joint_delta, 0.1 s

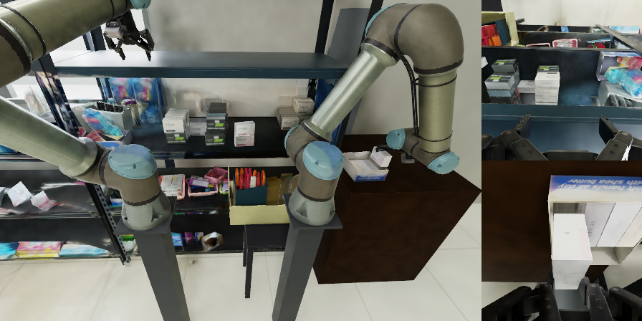R joints 5 -60 123 -156 -42 -85, 376 -741 140, 75 4 -66, -5 100 0, 34. L joints 72 -128 112 -103 -83 -16, 366 334 541, 47 -1 -88, 0 100 -1, 88. Camera -565 3 697, 84 -5 -54, -5 -100 2

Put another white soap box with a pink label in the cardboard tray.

R500507499496502498467
